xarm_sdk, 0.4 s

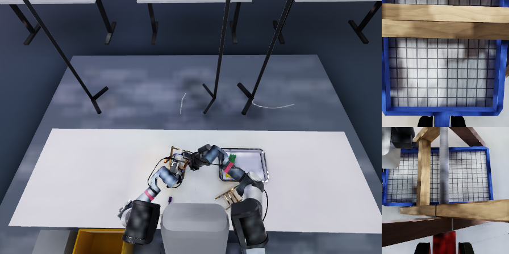R 395 27 119, 12 49 -86, 97 -25 -1, 22. L 310 145 51, 25 -6 -97, -24 -97 0, 12. Camera -103 4 1400, 53 2 -85, 2 -100 -1
right.set_servo_cartesian([395.2, 27.2, 119.3, -179.4, -30.1, 75.2])
right.set_gripper_position(408)
left.set_servo_cartesian([309.9, 144.9, 51.3, 179.9, -15.1, -13.7])
left.set_gripper_position(223)

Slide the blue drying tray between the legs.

right.set_servo_cartesian([395.5, 27.1, 119.2, -179.4, -30.0, 75.2])
right.set_gripper_position(0)
left.set_servo_cartesian([313.7, 141.9, 51.5, 179.3, -15.1, -13.7])
left.set_gripper_position(0)
